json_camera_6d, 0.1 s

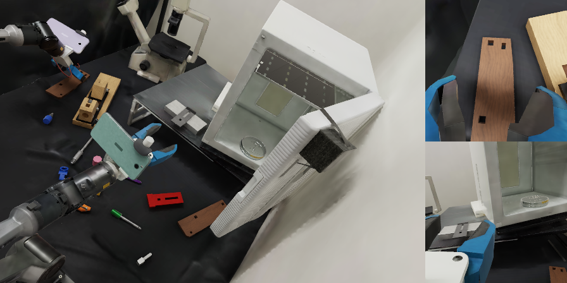R -132 -8 801, 60 -40 69, 67 72 -17, 61. L -580 -280 1191, -15 11 98, 89 45 8, 88. Camera 867, 37 -66 -66
{"right": {"position": [-0.132, -0.008, 0.801], "rotation": [0.436, -0.564, -0.701, 0.669, 0.725, -0.166], "gripper": 0.061}, "left": {"position": [-0.580, -0.280, 1.191], "rotation": [0.430, -0.887, 0.166, 0.891, 0.447, 0.082], "gripper": 0.088}}

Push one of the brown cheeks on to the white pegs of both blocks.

{"right": {"position": [-0.132, -0.008, 0.802], "rotation": [0.436, -0.565, -0.701, 0.670, 0.724, -0.167], "gripper": 0.062}, "left": {"position": [-0.580, -0.280, 1.199], "rotation": [0.430, -0.887, 0.168, 0.891, 0.447, 0.082], "gripper": 0.089}}
